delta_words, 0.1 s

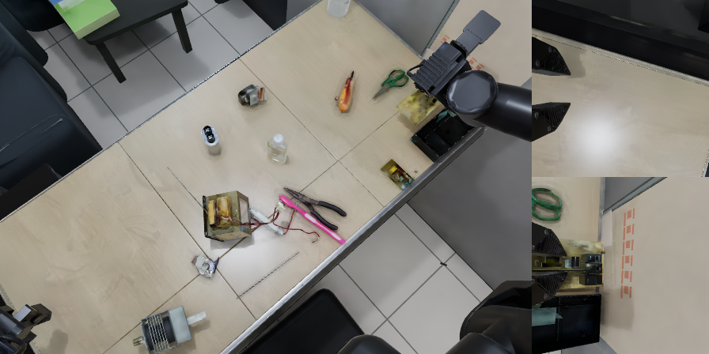R 427 805 522, 42 82 39, 67 1 -74, 17. L -435 771 -30, -15 98 11, 58 0 82, 32. Camera 904, 0 95 33, 100 0 0

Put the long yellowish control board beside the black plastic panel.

R right 5 down 16 away 2 cw 3 close 17 L tipaway 0 close 1
